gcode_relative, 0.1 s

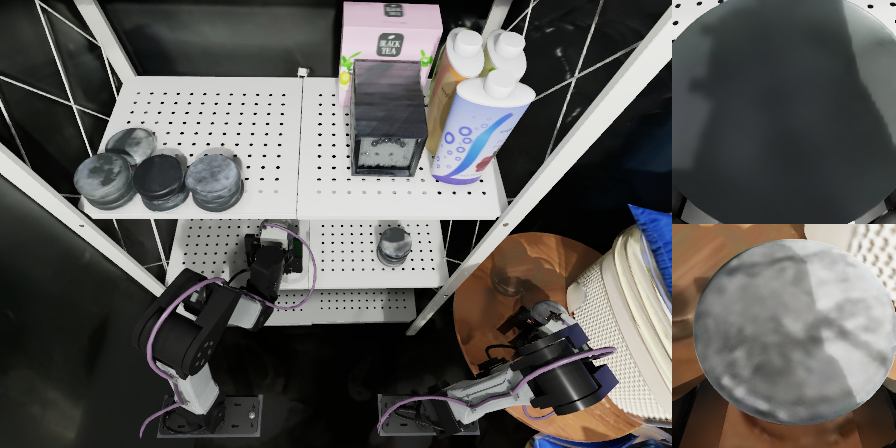R 183 -509 18, 71 -63 -32, -66 -75 0, 86. L 387 111 33, 92 -5 -39, -7 -100 -3, 82. Camera -32 -14 926, 48 -2 -88, -1 -100 2

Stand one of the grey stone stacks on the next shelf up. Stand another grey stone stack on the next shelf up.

T1 G91 G1 X0.9 Y-2.7 Z6.9 A-1.4 B-0.6 C0.0 S67.6
T2 G91 G1 X-0.4 Y0.0 Z-0.2 A0.0 B0.0 C0.0 S67.8
